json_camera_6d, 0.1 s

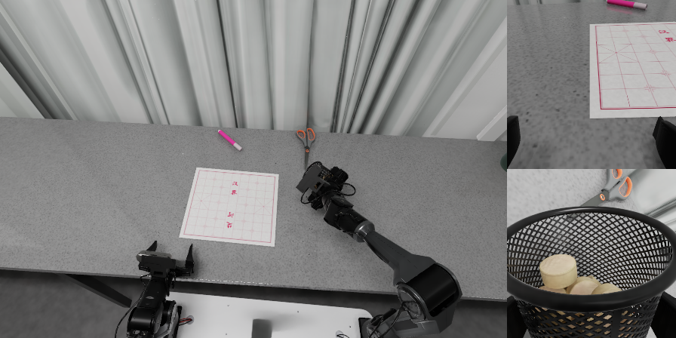R 230 43 956, 7 -27 96, 58 -78 -26, 84. L -242 236 883, 7 -58 81, 99 14 1, 100. Camera 905, 0 -57 -82
{"right": {"position": [0.230, 0.043, 0.956], "rotation": [-0.814, -0.572, -0.099, 0.576, -0.776, -0.257], "gripper": 0.084}, "left": {"position": [-0.242, 0.236, 0.883], "rotation": [0.117, -0.801, -0.587, 0.991, 0.135, 0.012], "gripper": 0.100}}

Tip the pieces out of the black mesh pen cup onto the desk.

{"right": {"position": [0.245, 0.039, 0.968], "rotation": [-0.848, -0.517, 0.116, 0.438, -0.806, -0.398], "gripper": 0.060}, "left": {"position": [-0.242, 0.236, 0.883], "rotation": [0.116, -0.801, -0.587, 0.991, 0.135, 0.012], "gripper": 0.100}}
